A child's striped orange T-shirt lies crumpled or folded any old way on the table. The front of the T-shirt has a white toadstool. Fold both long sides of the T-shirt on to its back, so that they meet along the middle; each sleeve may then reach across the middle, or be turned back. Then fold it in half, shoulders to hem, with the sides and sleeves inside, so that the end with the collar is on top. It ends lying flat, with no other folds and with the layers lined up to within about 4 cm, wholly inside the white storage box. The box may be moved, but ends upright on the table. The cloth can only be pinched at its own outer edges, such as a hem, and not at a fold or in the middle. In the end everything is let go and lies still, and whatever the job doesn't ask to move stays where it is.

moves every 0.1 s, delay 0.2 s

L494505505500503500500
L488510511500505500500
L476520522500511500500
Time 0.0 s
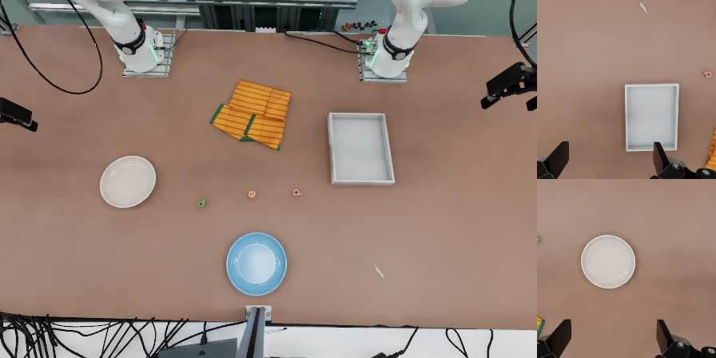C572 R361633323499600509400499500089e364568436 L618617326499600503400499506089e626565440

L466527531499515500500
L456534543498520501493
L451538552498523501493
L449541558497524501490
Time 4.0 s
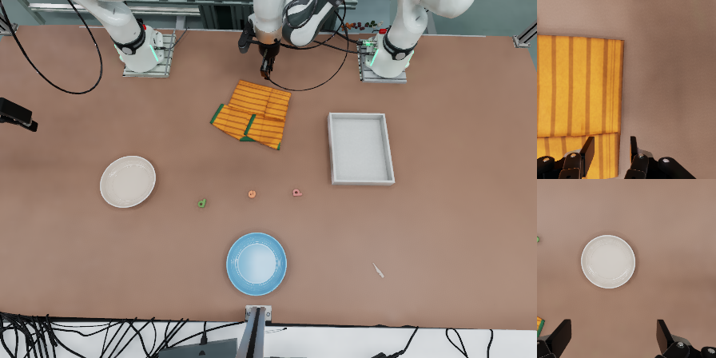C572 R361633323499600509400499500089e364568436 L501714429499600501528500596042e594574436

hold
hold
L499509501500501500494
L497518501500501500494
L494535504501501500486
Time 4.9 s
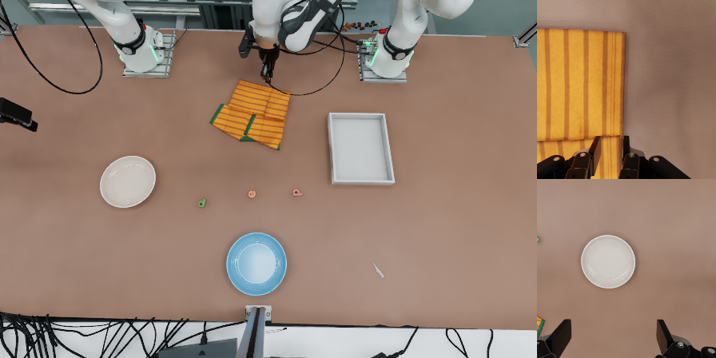C572 R361633323499600509400499500089e364568436 L501724428501600498530502595027e588578433

L490523504
L492514502
L493510501
L494507502
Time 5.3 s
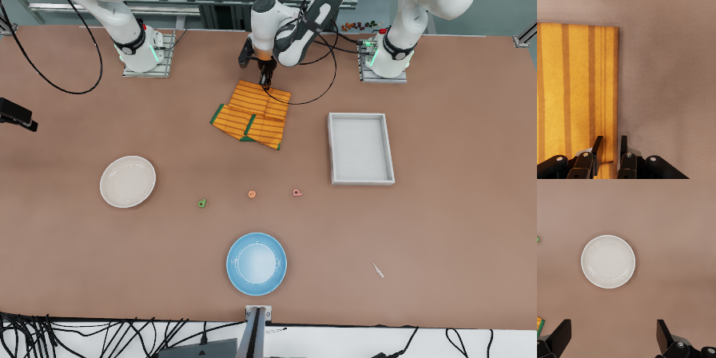C572 R361633323499600509400499500089e364568436 L500733429501600500531500595023e582583429

L496506503
L497505504
L497505504
L497505504
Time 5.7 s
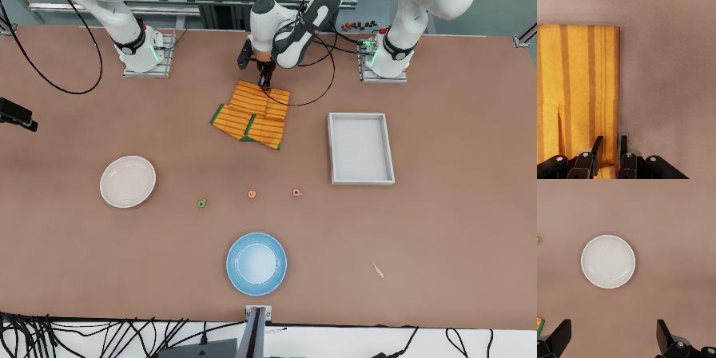C572 R361633323499600509400499500089e364568436 L499734429501600499531501595023e581584428

L497505504
L499505503501500501477
L500505502501500500477
L502505502501500500479
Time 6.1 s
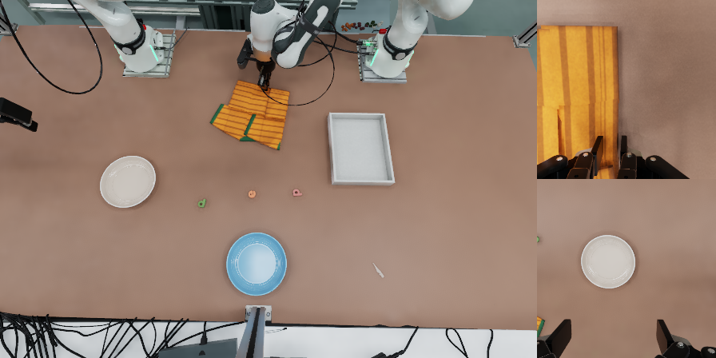C572 R361633323499600509400499500089e364568436 L498734429499600500531501595022e581584428

L502504502501500500489
L502504502501500500489
L502504502501500500489
L502504502
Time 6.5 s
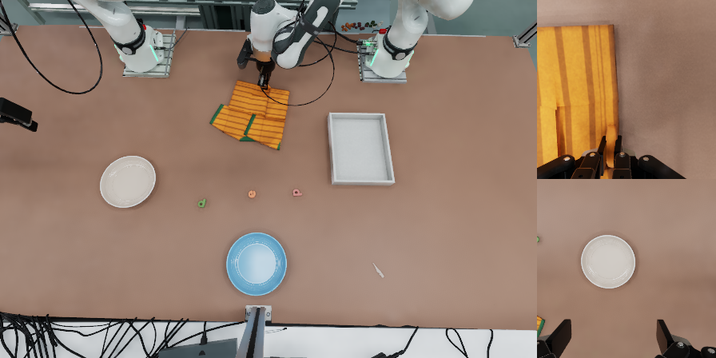C572 R361633323499600509400499499089e365568436 L498734429499600500531500595012e581584428

L502504502
L502504502
L502504502
L502504502
L502504502
L502504502
L502504502
L502504502
L502504502
L502504502
L502504502
L501504502
L501504502
L502504502
L501504502
L501504502
R506505505 L501496499
R512510511 L500487496
R526520522499502500494 L498470490
R537527532498503500494 L496452483
R549534545497504500490 L496435476
R555537555497504500500 L497423471500500499490
R557539561496505499491 L501417475
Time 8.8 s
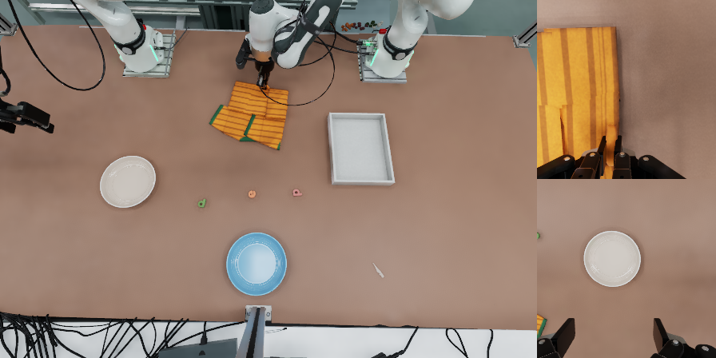C572 R369641327498599510400498500083e366567440 L496729426499600501529499596012e584582429

R557540563496505499495 L504416481
R555541562496505499491 L508423499500501499490
R554541560496505499495 L511430514
R553541558496506499491 L516446536500501499490
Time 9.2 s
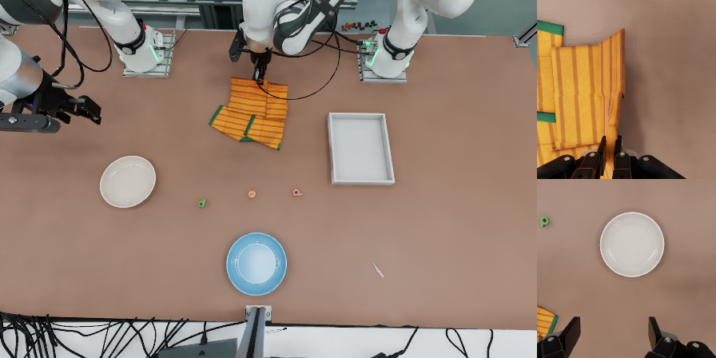C572 R387654343498600509400498503074e368565452 L494708418498600500527500596012e592576433

R553541557496506499495 L520459551501500499490
R552541556496506499491 L525482560
R552540555496505499495 L528499562500499498490
R551540554496505499490 L528515560
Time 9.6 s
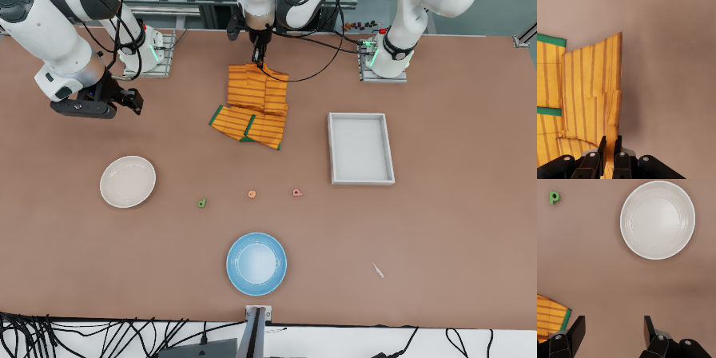C572 R407670361498600508400498508063e370564463 L496697432499600501527499596012e598571442

R551539554496506499495 L524524557500497500490
R551539553496506499490 L521533550
R551539552496506499500 L518539543
R551539551496505499490 L515546538499498500490
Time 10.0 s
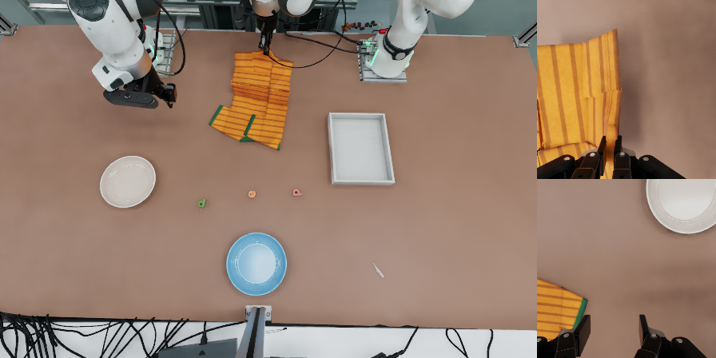C572 R424683376498600506401497511053e371564467 L502705449499600501525499597012e597570445

R551539550496505498495 L511552535
R553541549497505498491 L508554531
R555544548498506498495 L506554526
R556546548499506498491 L504543518
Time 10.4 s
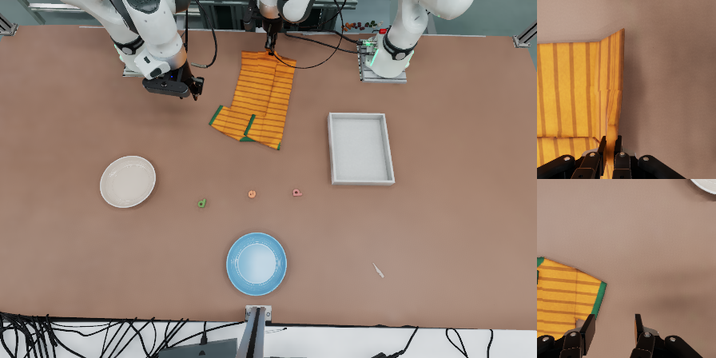C572 R439695392498600501401498515043e374565466 L505721460499600500523500597012e589575442

R557547548500505498495 L502532512
R553544543500504499492 L498514504
R549541539501504499500 L495501499
R541532530501503499495 L494492497
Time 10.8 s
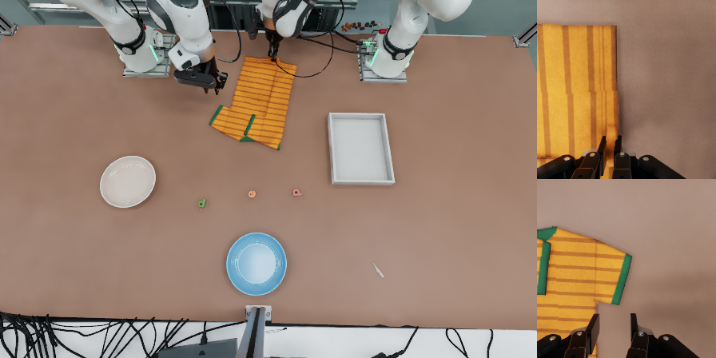C572 R455708406498600499402499519034e380566458 L508734465501600502523498597012e582580439

R535524522502503498500 L494492497
R524514511502502498500 L494492497
R516506504 L494492497
R510501500 L496492497
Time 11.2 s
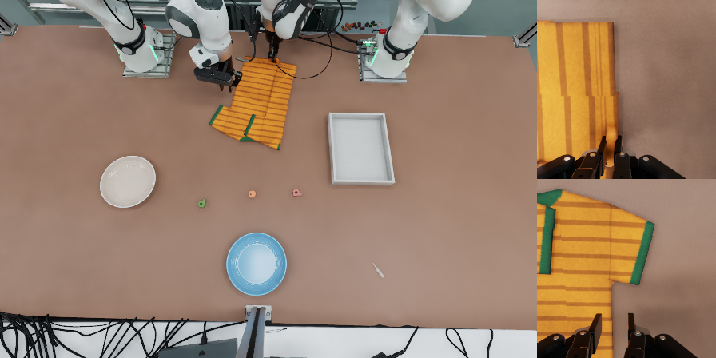C572 R462715413499600500402499521031e384567449 L507734465500600502523498597012e581581439

R507499498 L499494497
R505498498 L502495497
R504499499 L503496497
R503499500 L503496497
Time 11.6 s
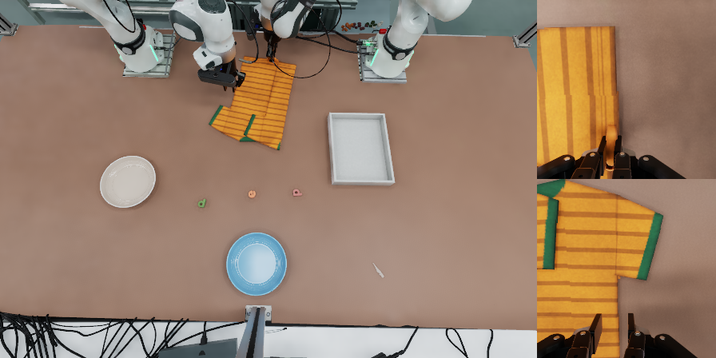C572 R464716413500600501402499522031e385568446 L505733465499600502523499597012e581581439

R503500500 L504497498
R502500501 L504498499
L504500500
L504501500
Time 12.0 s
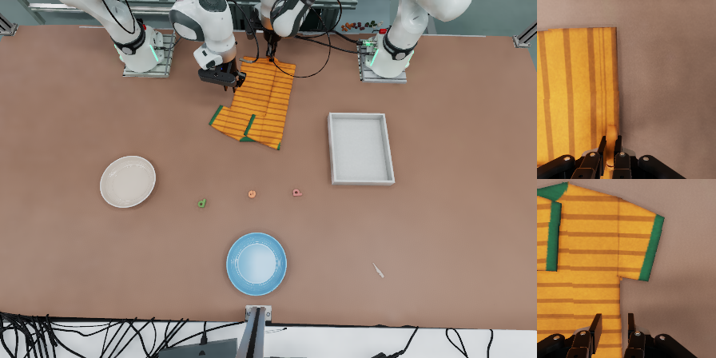C572 R465715413500600500402500522031e385568446 L505732464499600500523500597012e581580440

L503501500
hold
hold
hold
